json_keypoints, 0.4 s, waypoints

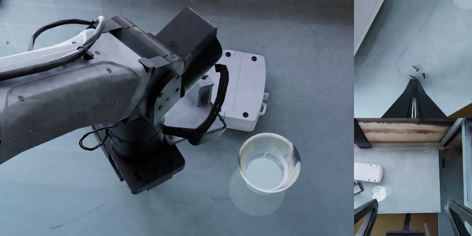R 283 -275 308, 48 0 -88, 0 -100 0, 98. L 251 44 13, -2 1 -100, -83 -56 1, 3. Camera 1 -1 719, 41 0 -91, 7 -100 3
{"right": {"points": [225.4, -275.1, 413.2, 283.0, -215.8, 308.1, 283.0, -333.9, 307.8]}, "left": {"points": [253.7, 42.6, 133.2, 241.5, 37.2, 13.4, 260.9, 50.3, 13.1]}}

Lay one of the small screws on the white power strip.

{"right": {"points": [225.3, -275.1, 413.2, 282.9, -215.7, 308.1, 283.0, -333.9, 307.8]}, "left": {"points": [258.7, 31.5, 211.2, 247.5, 26.2, 91.4, 262.3, 39.7, 91.1]}}
